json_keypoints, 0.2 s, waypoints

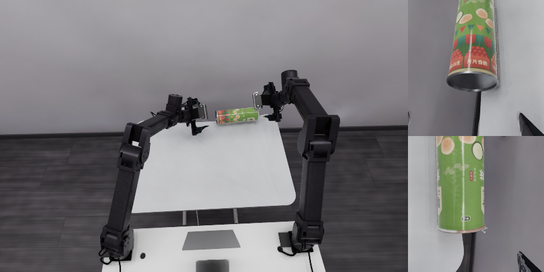R 555 -270 123, 34 37 -87, 92 8 39, 87. L 545 -2 82, 33 -78 -53, -90 -8 -43, 88. Camera -83 7 976, 51 0 -86, -4 -100 -2
{"right": {"points": [514.4, -313.5, 227.1, 506.0, -273.5, 102.2, 604.5, -265.5, 144.3]}, "left": {"points": [505.4, 91.9, 146.3, 496.6, -6.1, 59.0, 593.2, 2.8, 105.8]}}

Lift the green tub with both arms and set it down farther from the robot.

{"right": {"points": [513.7, -312.3, 223.4, 502.3, -271.3, 98.9, 602.0, -262.8, 139.4]}, "left": {"points": [504.1, 92.0, 147.5, 494.4, -5.8, 60.0, 591.5, 2.5, 106.6]}}
